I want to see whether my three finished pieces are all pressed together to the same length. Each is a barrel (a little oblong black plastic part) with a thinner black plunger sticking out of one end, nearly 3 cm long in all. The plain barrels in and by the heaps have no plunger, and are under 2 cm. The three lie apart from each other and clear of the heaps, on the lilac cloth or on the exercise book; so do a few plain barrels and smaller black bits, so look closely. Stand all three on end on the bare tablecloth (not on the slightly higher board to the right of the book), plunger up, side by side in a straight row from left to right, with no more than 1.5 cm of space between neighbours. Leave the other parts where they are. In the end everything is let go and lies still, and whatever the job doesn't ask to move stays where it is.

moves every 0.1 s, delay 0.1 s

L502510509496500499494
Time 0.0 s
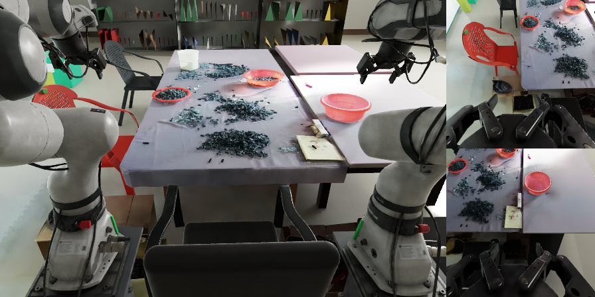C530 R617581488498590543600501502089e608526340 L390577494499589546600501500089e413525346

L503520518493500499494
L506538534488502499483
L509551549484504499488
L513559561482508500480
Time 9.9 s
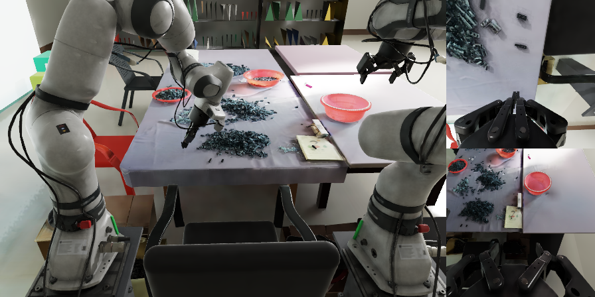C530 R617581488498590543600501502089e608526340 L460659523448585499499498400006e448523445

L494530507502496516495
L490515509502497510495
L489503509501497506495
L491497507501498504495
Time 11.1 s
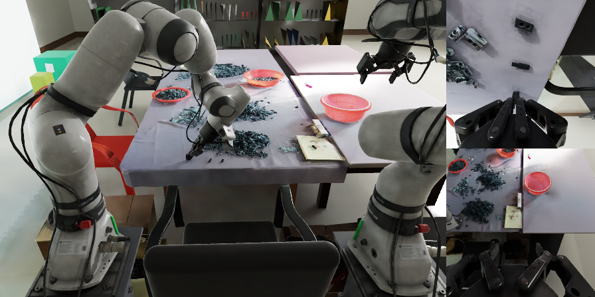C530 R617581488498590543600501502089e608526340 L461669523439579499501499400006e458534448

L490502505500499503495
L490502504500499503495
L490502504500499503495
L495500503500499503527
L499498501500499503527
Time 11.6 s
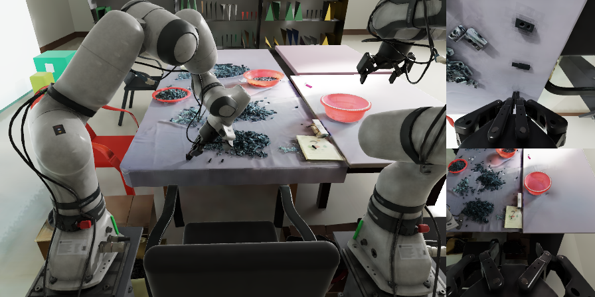C530 R617581488498590543600501502089e608526340 L461669523438579499501499400007e458534448

L499498501500499503525
L498495501501498502516
L500490502501498502507
L502484502
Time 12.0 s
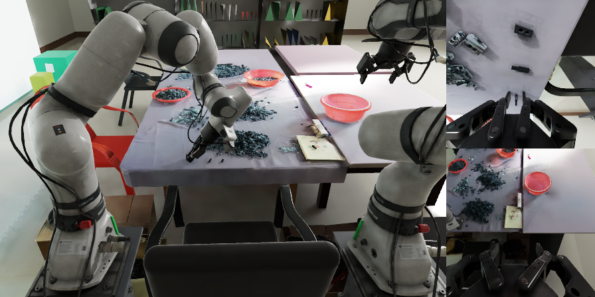C530 R617581488498590543600501502089e608526340 L462669523438579499501499400032e459535448

L510471502
L516460500500498503500
L515444498500490503500
L512432495500482503500
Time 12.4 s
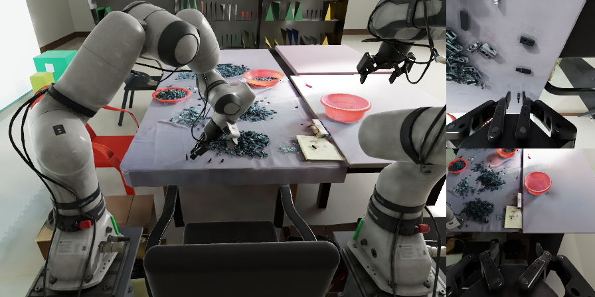C530 R617581488498590543600501502089e608526340 L466665525438578499501500400032e458534448

L511442493499472502500
L511457492499465501500
L510476494499461500500
L510491496498459501500
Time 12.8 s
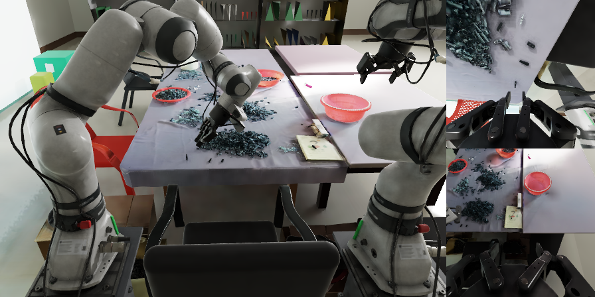C530 R617581488498590543600501502089e608526340 L472650523441578482530501405032e457535450

L512500497498458502500
L514503498497458502500
L517502499497458502500
L518499499498459502500
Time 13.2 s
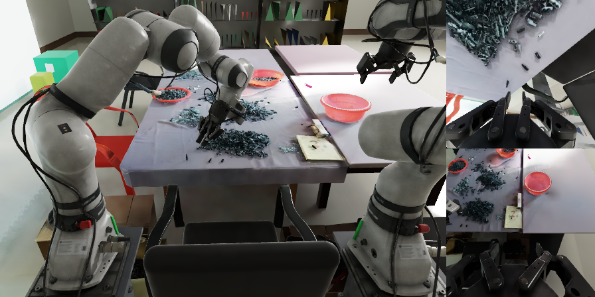C530 R617581488498590543600501502089e608526340 L475652521451578462562500421032e456541456

L519498499498459502500
L519498499498459502500
L517504498497463501500
L515510498497467501500
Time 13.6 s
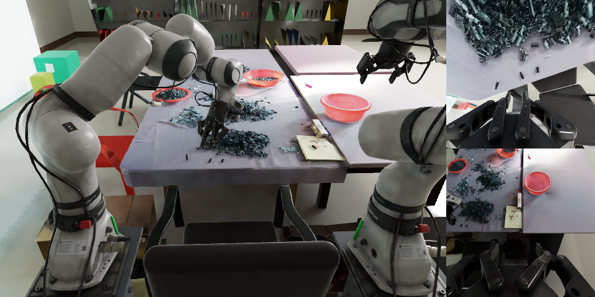C530 R617581488498590543600501502089e608526340 L480655521470578446588500452032e454548463

L510513498497477501500
L507515499498485501500
L506508501499491501500
L506501502499495501500
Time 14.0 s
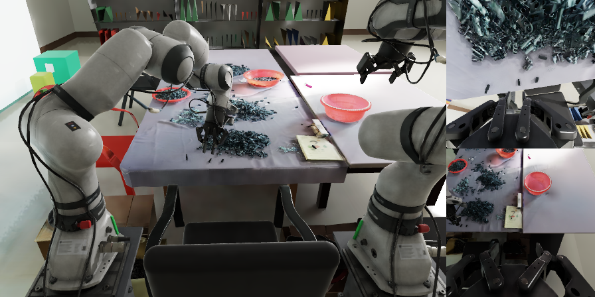C530 R617581488498590543600501502089e608526340 L482663519482577439596500472032e452552467

L505494503499496500500
L504490504500497500500
L503489504500497500500
L502489503499497500500
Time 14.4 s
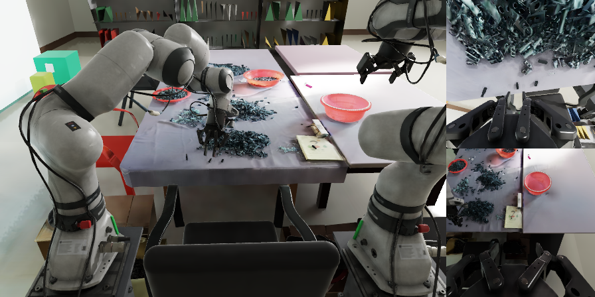C530 R617581488498590543600501502089e608526340 L483664520482577439596501473032e452554468

L501490502499497500500
L500492499
L499494498
L499496497
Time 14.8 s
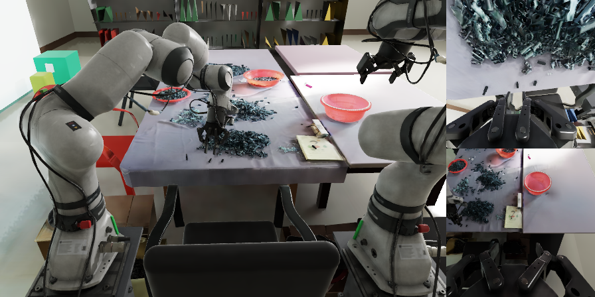C530 R617581488498590543600501502089e608526340 L484662521484577438597500475032e451554468

L500497497
L501498497
L501498498
L500499499
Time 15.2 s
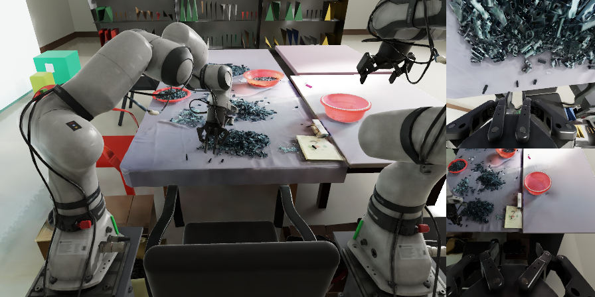C530 R617581488498590543600501502089e608526340 L484662520484576438597500476032e451554468

hold
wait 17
L499504500
L499507500
L499512500500500500495
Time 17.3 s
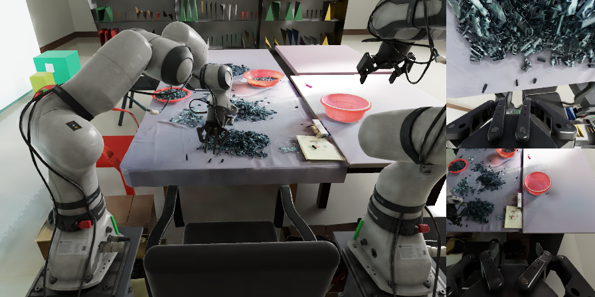C530 R617581488498590543600501502089e608526340 L484661520484576437597500476032e451553468

L499516501501501499495
L500516502
L501517503
L502517503
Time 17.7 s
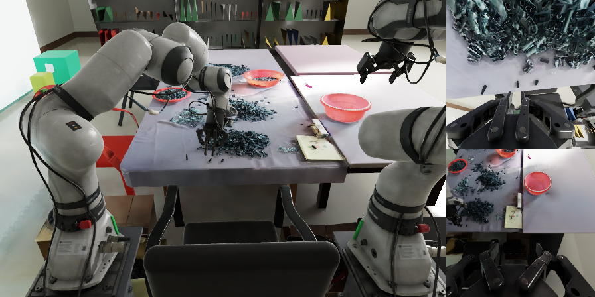C530 R617581488498590543600501502089e608526340 L483663519484576437597501476027e451553468

L502518503
L502518504
L503518504
L503518504
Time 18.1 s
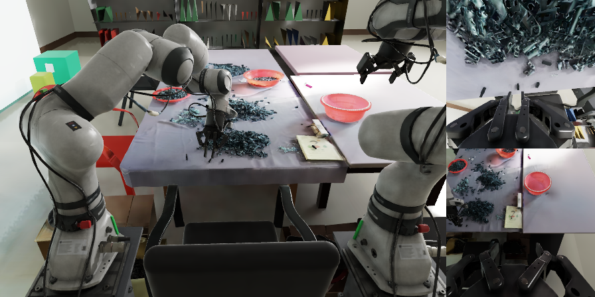C530 R617581488498590543600501502089e608526340 L482666519484576437597501476027e452554468

L504516504
L504513504
L504511504
L504510505
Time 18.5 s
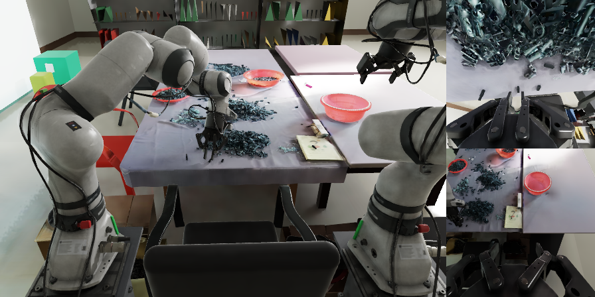C530 R617581488498590543600501502089e608526340 L482667519483576437597502476027e452555468

L504510505
L504510505
L504509504
L503506504
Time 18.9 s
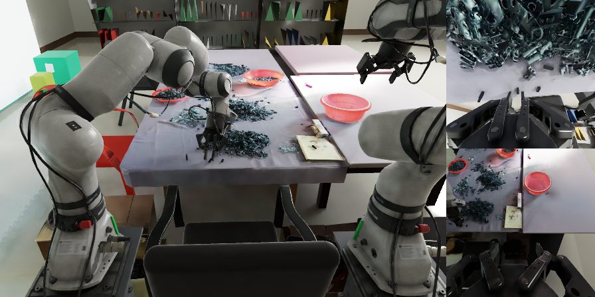C530 R617581488498590543600501502089e608526340 L483669519484577438597501475027e452555468

L503503504
L502501504
L502501503
L501501503
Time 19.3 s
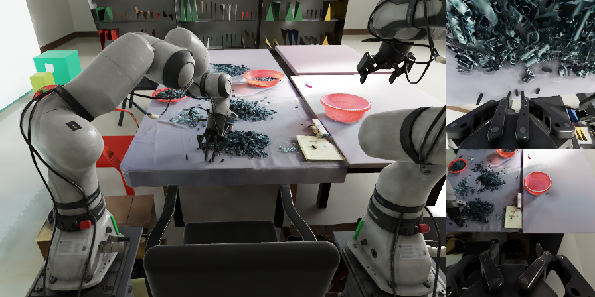C530 R617581488498590543600501502089e608526340 L483669519484577438597500475027e452556469

L500501502
hold
hold
hold
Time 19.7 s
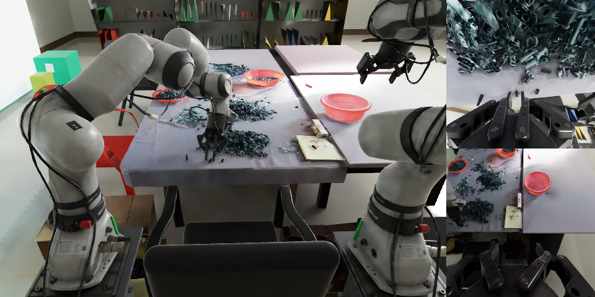C530 R617581488498590543600501502089e608526340 L483669520484577438597499475027e452557469

hold
hold
L500502499500500501473
L500502499500500501473
L500502499500500501476
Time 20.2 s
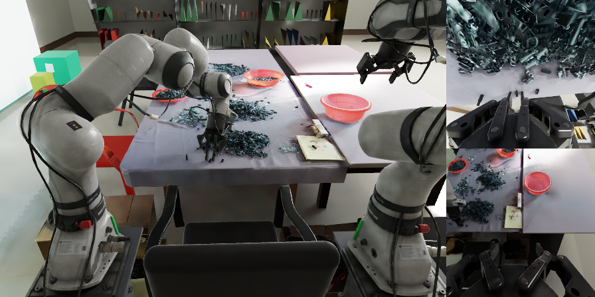C530 R617581488498590543600501502089e608526340 L483669520484577438597499475020e451557469

L500502499500500501485
L500502498500500501494
L501502498500500501495
L501502498500500501495
L501502498
L500502498
L500502498
L500502498
L500495498
L500489498
L497469504507506499495
L493449511514511497495
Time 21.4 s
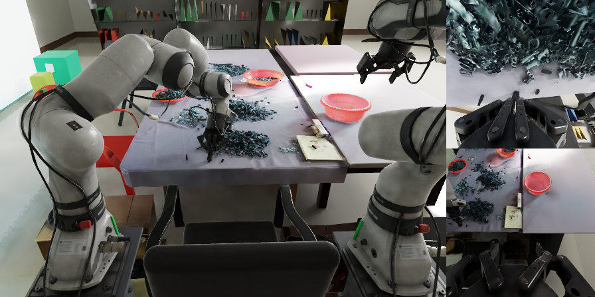C530 R617581488498590543600501502089e608526340 L483669521485577438597499475005e451554468

L487443518522519493495
L480442517527524491495
L474451512528526489495
L470462505528527487495
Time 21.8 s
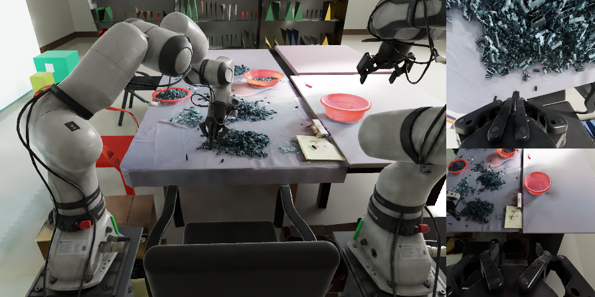C530 R617581488498590543600501502089e608526340 L484657534483592464590499456005e450541462

L465473497526527485495
L462479492525528483495
L460482485523528481495
L459483479522528480495
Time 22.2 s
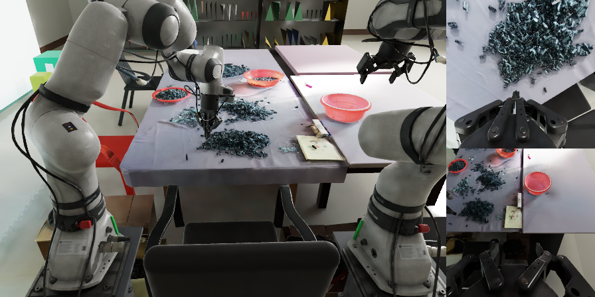C530 R617581488498590543600501502089e608526340 L478653542495600494574500433005e442524453

L459484472520528477495
L464485468517526476495
L469486468513520481495
L471486467511517484495
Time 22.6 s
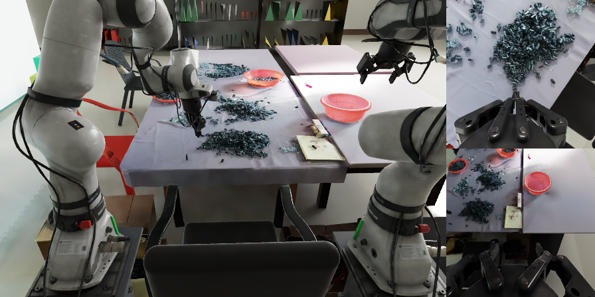C530 R617581488498590543600501502089e608526340 L469652542519597511555499417005e430515448

L477487469509515487495
L478488470508516486495
L479490472508514488495
L474492470508516486495
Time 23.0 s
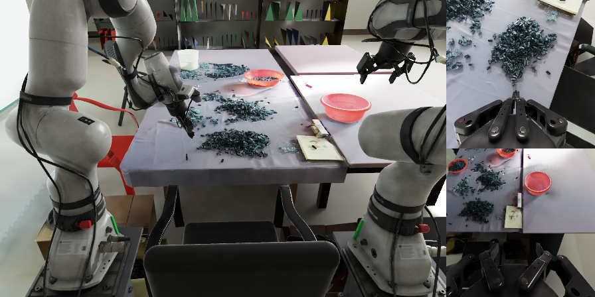C530 R617581488498590543600501502089e608526340 L464651539534593515544498410005e422512447

L477493470507514488495
L472494465508518482495
L470500461507522477495
L466506457508526472495
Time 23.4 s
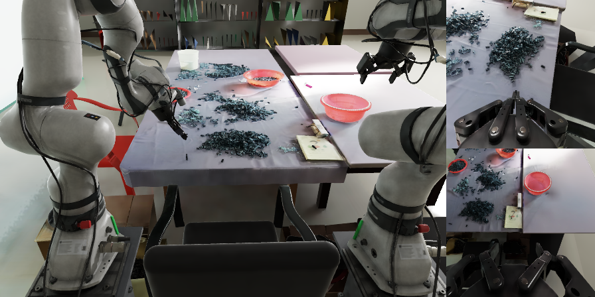C530 R617581488498590543600501502089e608526340 L457652534554583514527499404005e413511449

L469519460506523474495
L477533466504519478495
L492537474502513485495
L506536482500508491495
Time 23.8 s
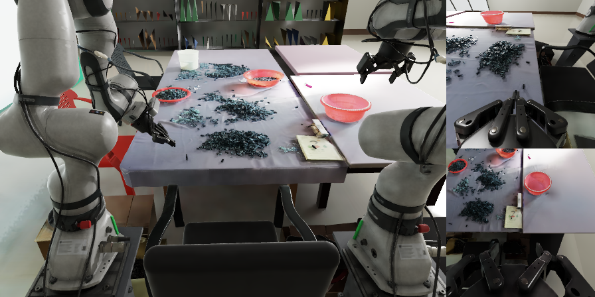C530 R617581488498590543600501502089e608526340 L447657527573568506508500400005e405514454

L511523489499504496495
L511511491499503498495
L508501491
L506496490
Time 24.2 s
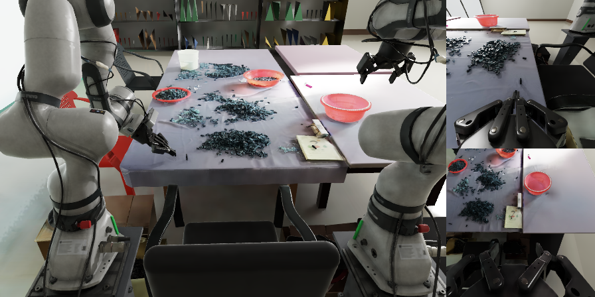C530 R617581488498590543600501502089e608526340 L448665526577564503503500400005e402521462

L504495488
L504496487
L503497487
L502497488
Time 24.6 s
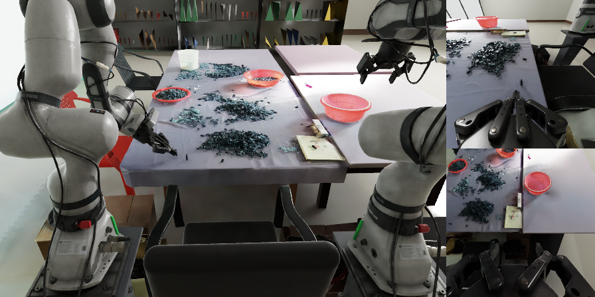C530 R617581488498590543600501502089e608526340 L449665526578563502503501400005e402521462

L500497490
L498496493
L497496497
L498497499
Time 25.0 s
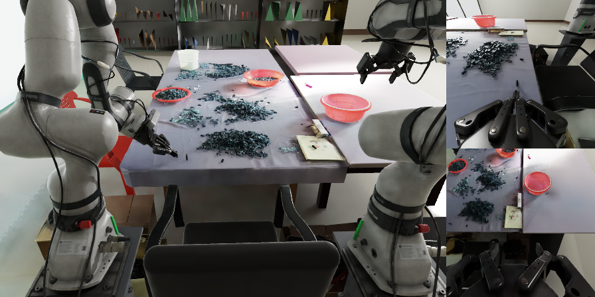C530 R617581488498590543600501502089e608526340 L449664523577563501502500400005e403520461

L499498501
hold
hold
L501502501
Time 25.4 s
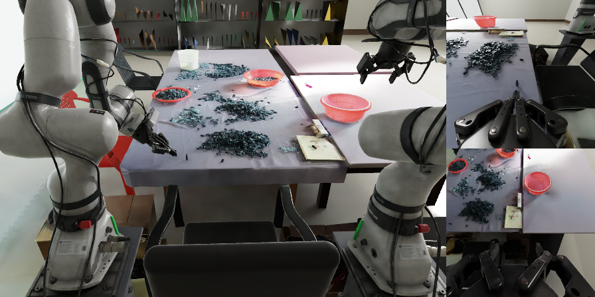C530 R617581488498590543600501502089e608526340 L449664523577564502502500400005e403519460

L501502501
L500502501
L500502501
L500502501
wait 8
L500500502
L500500502
hold
hold
hold
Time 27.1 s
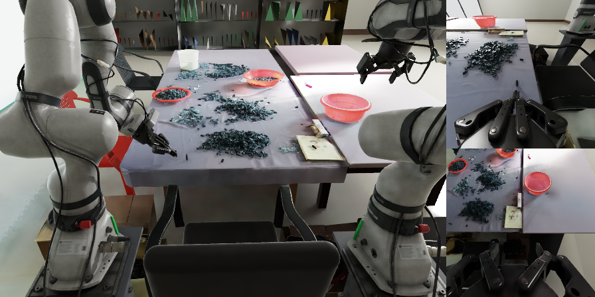C530 R617581488498590543600501502089e608526340 L449664523577563502502500400005e403519461

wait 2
L503500500
L506501500
L510503500
L514505500
L513505500
L512506500
L510507501
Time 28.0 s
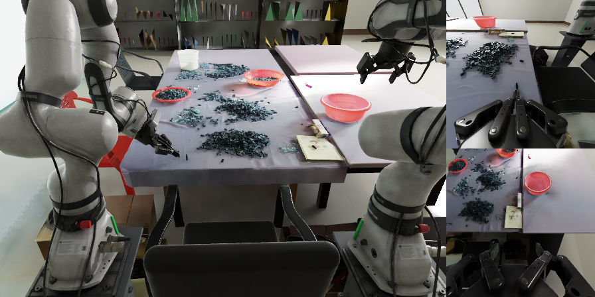C530 R617581488498590543600501502089e608526340 L452665523578562501502499400005e404520462

L509508501
L507509501
L505510501
L504511502502500503495
